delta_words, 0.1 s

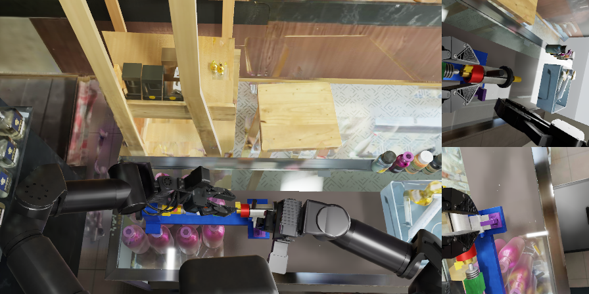R 160 1200 245, -10 98 15, -98 -12 18, 25. L 56 1192 311, 82 58 -2, 9 -15 -98, 31. Camera 1342, 2 92 39, 100 -2 0

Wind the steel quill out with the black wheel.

R right 17 up 24 away 8 tipnear 2 cw 10 tipleft 6 open 7 L left 37 down 15 near 2 tipaway 5 cw 3 tipleft 5 open 8
